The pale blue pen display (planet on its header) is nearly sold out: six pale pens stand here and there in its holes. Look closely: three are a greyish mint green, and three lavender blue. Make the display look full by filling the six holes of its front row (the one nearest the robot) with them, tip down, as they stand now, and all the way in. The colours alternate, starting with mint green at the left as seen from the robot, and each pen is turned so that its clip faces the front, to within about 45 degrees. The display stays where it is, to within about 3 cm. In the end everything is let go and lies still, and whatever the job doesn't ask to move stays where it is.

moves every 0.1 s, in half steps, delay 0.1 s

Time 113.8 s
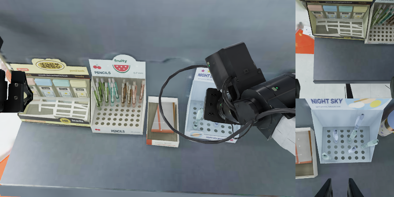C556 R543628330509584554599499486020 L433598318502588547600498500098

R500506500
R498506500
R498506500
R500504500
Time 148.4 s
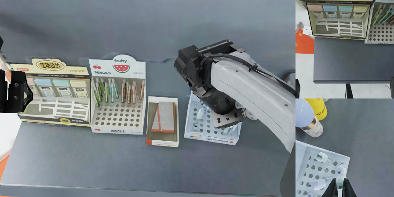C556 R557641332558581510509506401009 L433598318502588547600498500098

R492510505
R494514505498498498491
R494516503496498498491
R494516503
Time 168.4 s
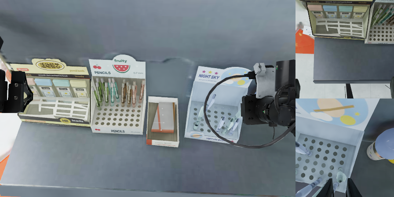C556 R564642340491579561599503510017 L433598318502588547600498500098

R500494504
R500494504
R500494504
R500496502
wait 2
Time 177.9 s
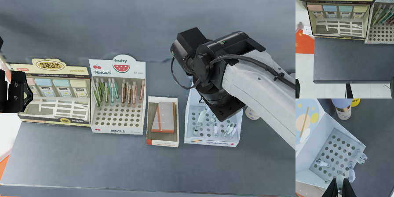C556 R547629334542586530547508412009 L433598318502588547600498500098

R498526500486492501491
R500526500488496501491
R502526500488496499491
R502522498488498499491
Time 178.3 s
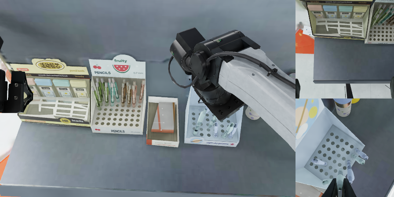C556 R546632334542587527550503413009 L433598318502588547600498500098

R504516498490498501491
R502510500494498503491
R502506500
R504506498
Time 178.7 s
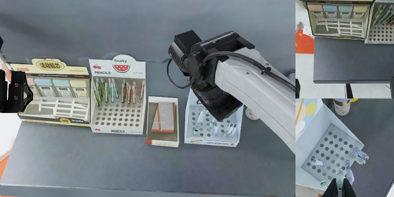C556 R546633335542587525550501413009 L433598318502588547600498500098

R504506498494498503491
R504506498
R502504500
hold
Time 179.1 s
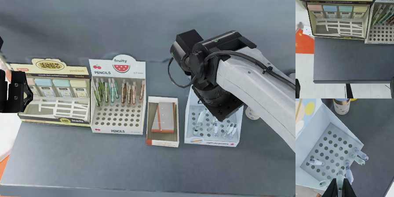C556 R547634334541588524550500414009 L433598318502588547600498500098

hold
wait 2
R500506500
R498512502498500498491
R500518502
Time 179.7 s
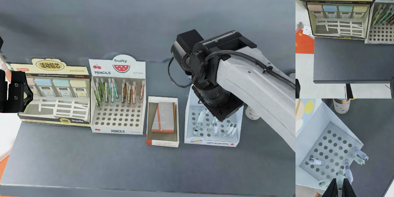C556 R547634334541588523551499414009 L433598318502588547600498500098

R500518502496500496491
R500518500496500496491
R498520502494500497491
R500518500
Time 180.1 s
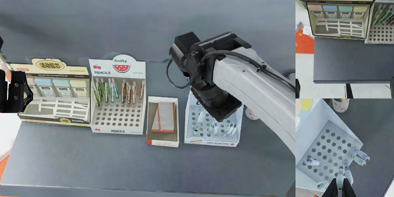C556 R546637335542588521551496414009 L433598318502588547600498500098

R500516500496500496491
R500514500
R500514500498500498491
R500514504
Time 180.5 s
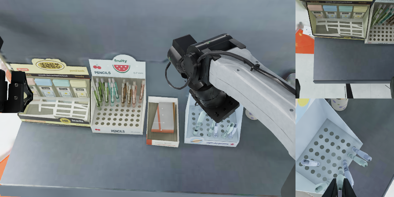C556 R546639335543588519551494414009 L433598318502588547600498500098

R501516510500502500491
R501516512
R499518510
R497516506500500498491
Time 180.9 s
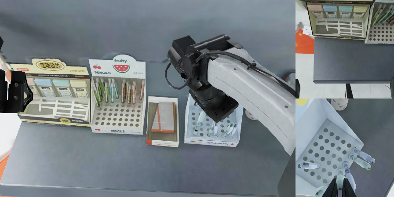C556 R547641336544588518550493414009 L433598318502588547600498500098

R496518504498500498491
R496522504498500496491
R496520504498500498491
R498518504498500498491
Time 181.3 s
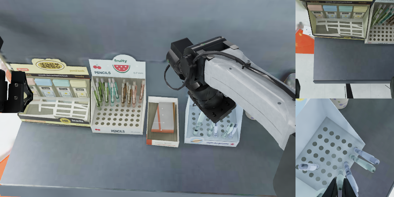C556 R546643336544588516550490414009 L433598318502588547600498500098

R498516502
R498516502498500498491
R498516500
R498518500498500496491
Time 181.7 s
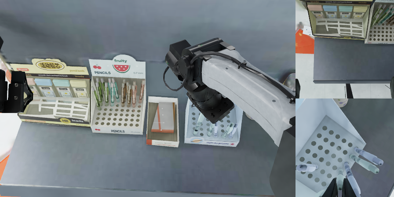C556 R546645337545588515550489414009 L433598318502588547600498500098

R498516500
R500518500496500496491
R500518500
R500500500500500500491
hold
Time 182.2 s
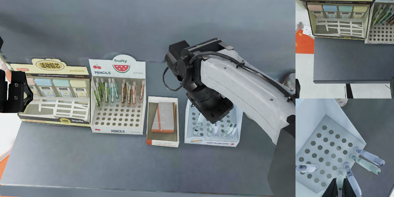C556 R546646337545588514550488414009 L433598318502588547600498500098

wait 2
R500500500500500500514
R500500500500500500508
R500482500506500503505
R500464502513500507500
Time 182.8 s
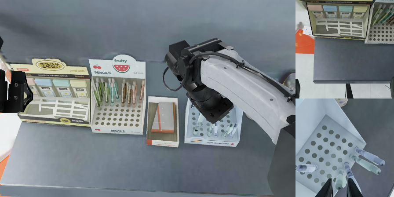C556 R546646337545588514550488414018 L433598318502588547600498500098

R502442500519502510500
R504422500525502512500
R503438510521494510500
R502464520515488509500
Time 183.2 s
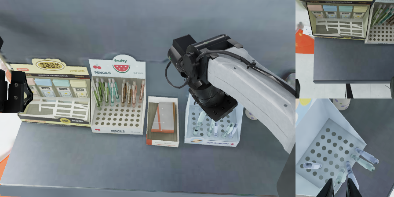C556 R546640337542589520550495414017 L433598318502588547600498500098

R501482530511478507500
R501486532509470505500
R503492528507464505500
R504496522507462505500
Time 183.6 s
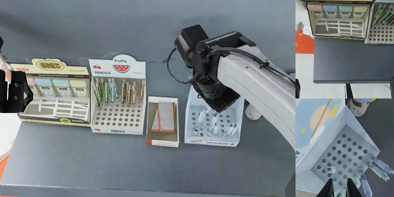C556 R546638344535588531558505419017 L433598318502588547600498500098

R503498510502470504500
R500498504504470504500
R497500506507470505500
R500498502506474503500
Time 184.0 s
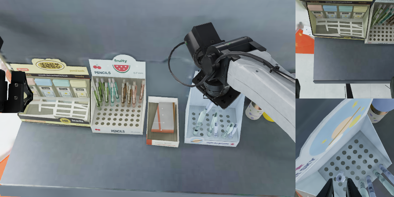C556 R546639348528588539569510428017 L433598318502588547600498500098

R500500496502482502500
R497504494498488500500
R495506494498492500500
R496510496
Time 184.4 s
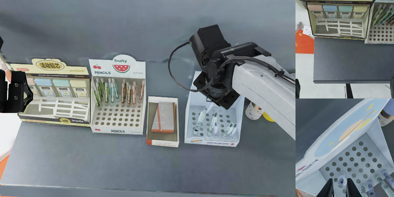C556 R546640349524588541575510434017 L433598318502588547600498500098

R498510496
R497510492
R499506492
R497506494
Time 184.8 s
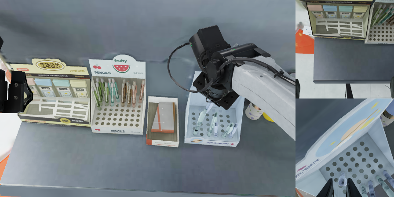C556 R546641349523588542576511435017 L433598318502588547600498500098

R497506494
R497506494
R497502494
hold
R500496498
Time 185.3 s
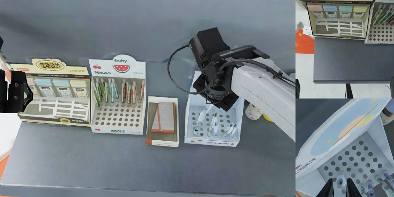C556 R546642349523588541576510435017 L433598318502588547600498500098

R500496500
R500494500
R500492500
R500494500
R500494500
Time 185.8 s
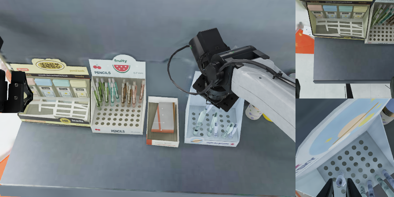C556 R546642348523588541576510436017 L433598318502588547600498500098

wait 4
R496508500496498498500
R492516499
R490520499494498499500
R490526499494498497500
R490526499494498497500
R492532499492498497500
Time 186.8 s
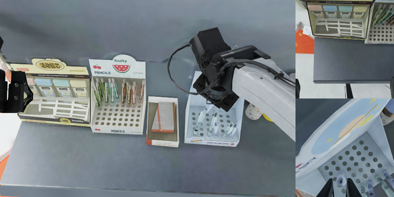C556 R546642348523588541576510436017 L433598318502588547600498500098

R494538501490500497500
R496542502489500495500
R496538500490500497500
R498530500492500497500
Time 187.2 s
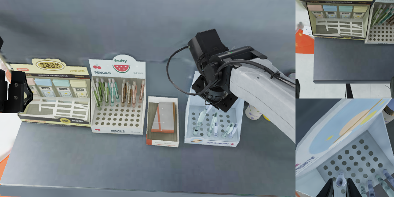C556 R546643348523589540576509436017 L433598318502588547600498500098

R496526500494500497500
R498526500494500497500
R498526500494500497500
R496526500494500497500
R498520500
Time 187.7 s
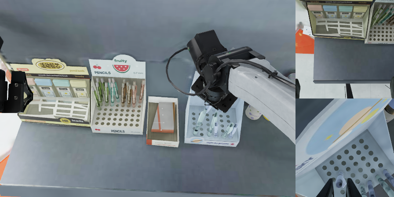C556 R545645348524589539576507436017 L433598318502588547600498500098

R498510500
hold
hold
hold
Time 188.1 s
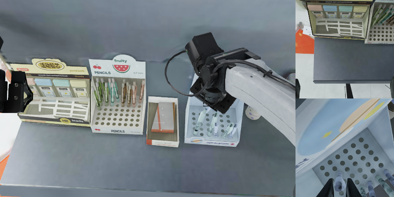C556 R545647348524590537577506436017 L433598318502588547600498500098

hold
hold
R500500502500500500482
R502500500500500500482
R500500500502500498492
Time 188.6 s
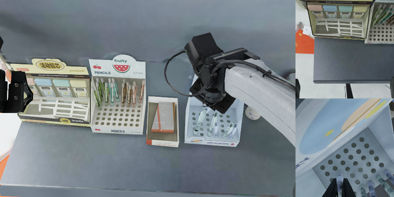C556 R545647348524590537577506436008 L433598318502588547600498500098

R498500498502500496492
R496500496503500494492
R496500496503502492492
R496500496503502492492
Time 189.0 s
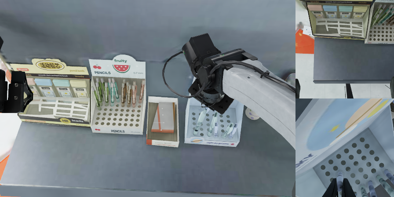C556 R544647348526589538577505437008 L433598318502588547600498500098

R498500496503502494492
R500500496504504496492
R502500496
R504500498
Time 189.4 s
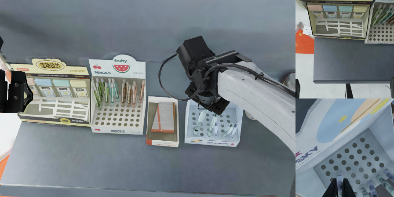C556 R543647348529587539578503437008 L433598318502588547600498500098

R504500498
R504500498
hold
hold
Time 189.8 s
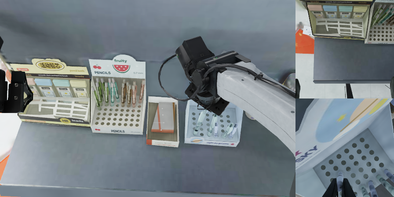C556 R543647348529587540577503436008 L433598318502588547600498500098

hold
hold
hold
hold
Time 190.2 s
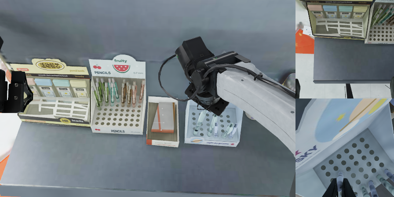C556 R543647348530587540577503436008 L433598318502588547600498500098

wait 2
R502500500
hold
R502488500502500502492
R504478500506500503492
R508466497508502503492
R510456497509502505492
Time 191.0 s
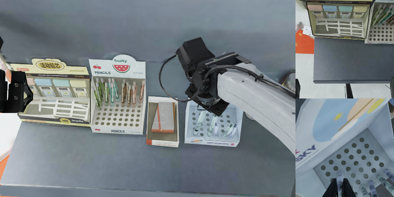C556 R544647347529587540577504436008 L433598318502588547600498500098

R510442497513502505492
R512434495515502507492
R513430493515502507492
R515430490515504507492
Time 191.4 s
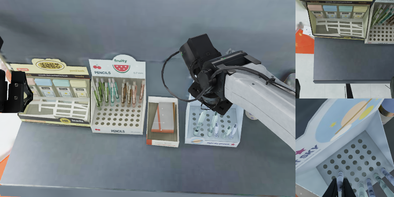C556 R545641346528585544576508436008 L433598318502588547600498500098

R515434490515502507492
R513436491515502507492
R509422491511502505492
R503412494504504502492
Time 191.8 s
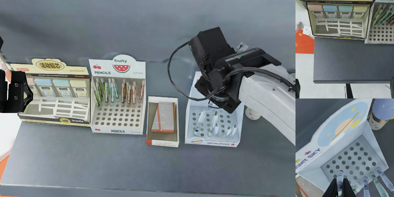C556 R547633344527584547575512435008 L433598318502588547600498500098

R495392509508504503492
R488380521513504505492
R487404515512508503492
R485422510510510503492
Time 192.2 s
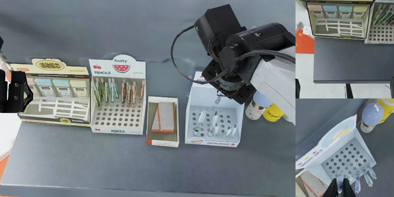C556 R548620341529584546574511434008 L433598318502588547600498500098

R481442492510512501492
R476450484512514503492
R475466472512516503492
R477472470514516503492
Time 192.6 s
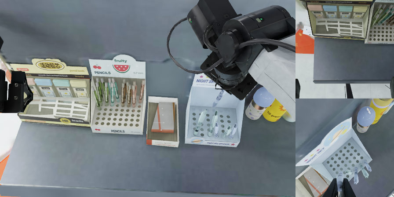C556 R546612338533583545571510430008 L433598318502588547600498500098

R481482466514518503492
R486492463514518503492
R491510467514518503492
R493522475512518503492
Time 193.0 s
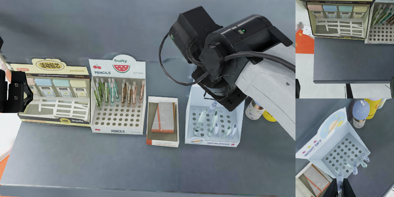C556 R543614333538581545566511425008 L433598318502588547600498500098

R495540488513516505492
R496550496513514505492
R498536496510508503492
R498526496508506503492
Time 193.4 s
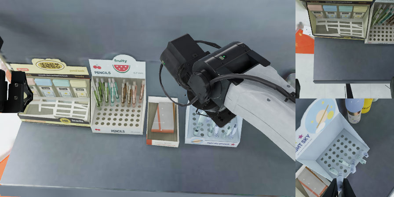C556 R543624330541580544560512421008 L433598318502588547600498500098

R496518498509504505492
R496518498509504505492
R494514499508502503492
R492508501508502503492
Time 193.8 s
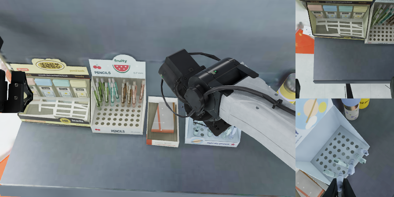C556 R543631330542579543558513419008 L433598318502588547600498500098

R492496501506500503492
R492494503
R492496505502500502492
R492500505502500500492
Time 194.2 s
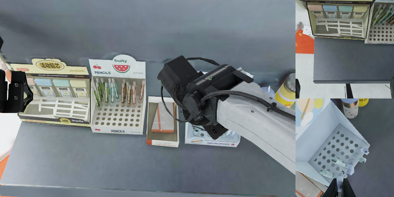C556 R543633329543579543557513419008 L433598318502588547600498500098

R491504507500500498492
R491508507
R491508507
R490502505
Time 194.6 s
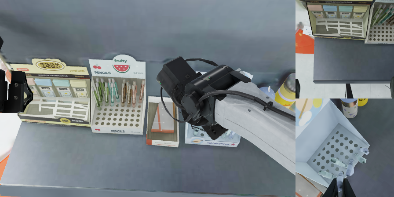C556 R543635330544579543557512419008 L433598318502588547600498500098

R490500505
R490500505
R490500505
R490498505
R492498505
R494496505
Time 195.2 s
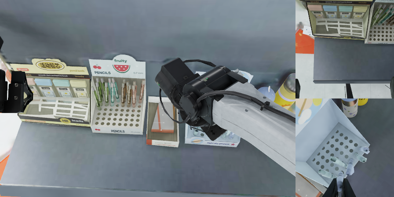C556 R542635330544579543557512419008 L433598318502588547600498500098

R495494507
R496494504
R496494504
R496492504
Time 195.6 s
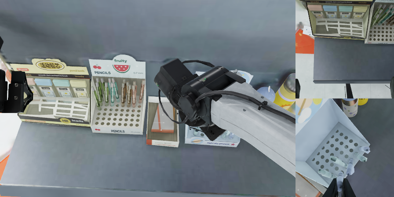C556 R542636330544579542557512419008 L433598318502588547600498500098

R496492504
R498494504
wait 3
R500504500498500498492
R500512502496500496492
R500518502496500496492
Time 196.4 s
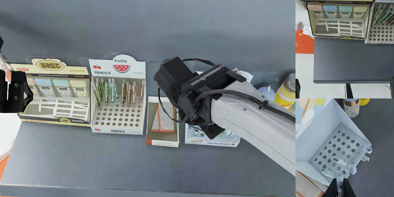C556 R542635330544579543557512419008 L433598318502588547600498500098

R502516500496500496492
R502516498496500496492
R504520498493500495492
R504520498493500495492
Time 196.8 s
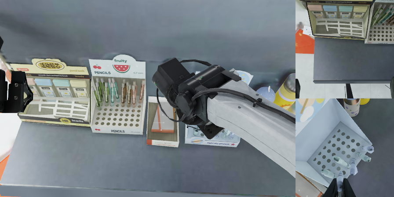C556 R541637331545579542557511419008 L433598318502588547600498500098

R504520498493500495492
R502520498493500495492
R504520502494502497492
R505518506
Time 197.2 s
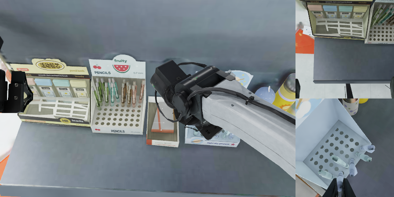C556 R541640331547579540558507419008 L433598318502588547600498500098

R507514509498504500492
R507516509
R505518508
R505520506496502498492
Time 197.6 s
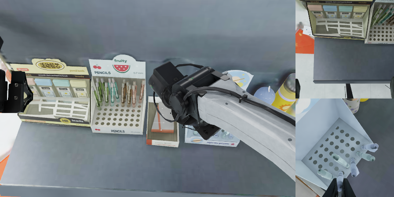C556 R540641332547579540558507418008 L433598318502588547600498500098

R506524503494502497492
R508524501494502497492
R508522499494502497492
R510518499494502497492
